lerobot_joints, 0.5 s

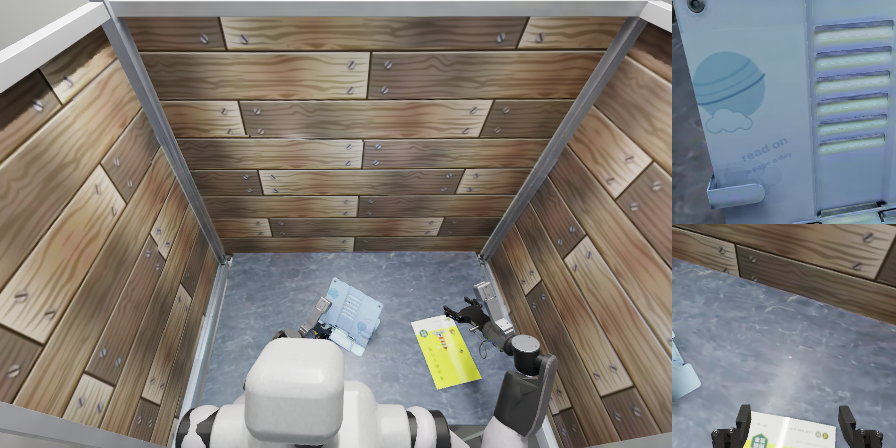R joints -24 41 59 -118 12 54 71, 365 -435 267, 77 28 -57, 37 -93 3, 70. L joints 3 11 32 -113 -2 62 -8, 390 -8 18, 52 -41 -75, -62 -79 0, 22. Camera -86 -48 1173, 66 0 -75, 1 -100 0
{"right_j1.pos": -24.1, "right_j2.pos": 40.9, "right_j3.pos": 59.1, "right_j4.pos": -118.1, "right_j5.pos": 12.2, "right_j6.pos": 54.4, "right_j7.pos": 70.6, "right_grip.pos": 100, "left_j1.pos": 2.9, "left_j2.pos": 10.6, "left_j3.pos": 32.4, "left_j4.pos": -112.7, "left_j5.pos": -2.3, "left_j6.pos": 61.9, "left_j7.pos": -7.7, "left_grip.pos": 32}

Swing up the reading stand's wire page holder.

{"right_j1.pos": -24.1, "right_j2.pos": 40.9, "right_j3.pos": 59.1, "right_j4.pos": -118.1, "right_j5.pos": 12.2, "right_j6.pos": 54.4, "right_j7.pos": 70.6, "right_grip.pos": 100, "left_j1.pos": 2.2, "left_j2.pos": 10.0, "left_j3.pos": 32.7, "left_j4.pos": -111.9, "left_j5.pos": -2.1, "left_j6.pos": 62.6, "left_j7.pos": -7.5, "left_grip.pos": 15}
